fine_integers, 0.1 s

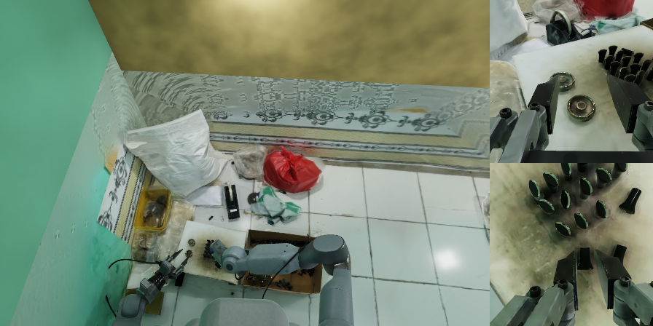R 364 134 130, 22 26 -94, 77 -64 0, 18. L 364 286 176, 79 -52 -32, -54 -84 0, 44. Camera 53 -2 1568, 49 3 -87, 5 -100 0
36365,13403,13049,-26769,-12495,-4685,1783,36426,28588,17643,22201,-6553,15913,4352

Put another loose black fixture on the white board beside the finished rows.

36433,13314,13029,-26723,-12635,-4829,2468,36431,28573,17655,22207,-6546,15911,4510
